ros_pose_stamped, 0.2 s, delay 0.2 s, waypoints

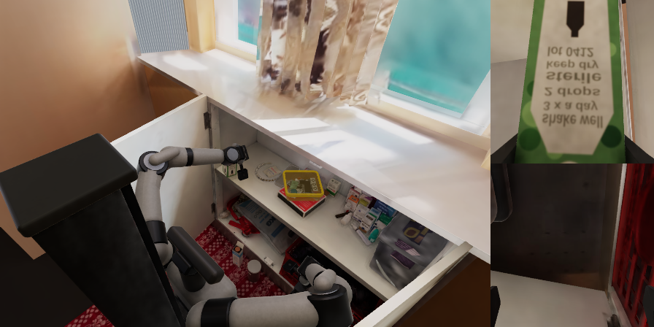R 319 -185 -109, 4 0 -100, 100 -1 4, 89. L 472 390 118, 21 68 -71, -95 31 1, 49. Camera -156 -319 934, 53 52 -67, 71 -71 1
right_pose: {position: {x: 0.3190, y: -0.1847, z: -0.1089}, orientation: {x: 0.710, y: 0.703, z: 0.015, w: 0.016}}
right_gripper: {position: 0.0889}
left_pose: {position: {x: 0.4717, y: 0.3905, z: 0.1181}, orientation: {x: -0.540, y: 0.749, z: 0.230, w: 0.306}}
left_gripper: {position: 0.0494}

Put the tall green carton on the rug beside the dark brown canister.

left_pose: {position: {x: 0.4349, y: 0.3432, z: 0.1275}, orientation: {x: -0.507, y: 0.771, z: 0.211, w: 0.322}}
left_gripper: {position: 0.0443}
